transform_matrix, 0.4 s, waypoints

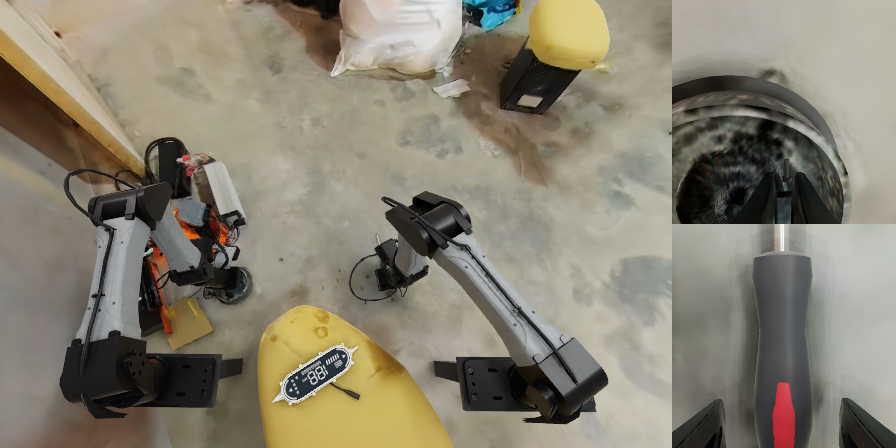R 264 -166 31, 15 3 -99, 20 -98 0, 57. L 255 329 43, 16 -21 -97, -5 -98 20, 11. Camera 50 2 997, 39 1 -92, 1 -100 0
right matrix: 0.968 0.201 0.153 0.264 0.199 -0.980 0.028 -0.166 0.155 0.003 -0.988 0.031; gripper: 0.057
left matrix: 0.986 -0.050 0.157 0.255 -0.017 -0.978 -0.207 0.329 0.164 0.202 -0.966 0.043; gripper: 0.011

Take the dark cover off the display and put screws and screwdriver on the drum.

right matrix: 0.968 0.201 0.149 0.263 0.199 -0.980 0.026 -0.167 0.152 0.005 -0.988 0.019; gripper: 0.058
left matrix: 0.992 -0.035 0.125 0.238 -0.009 -0.979 -0.205 0.325 0.129 0.203 -0.971 0.032; gripper: 0.006
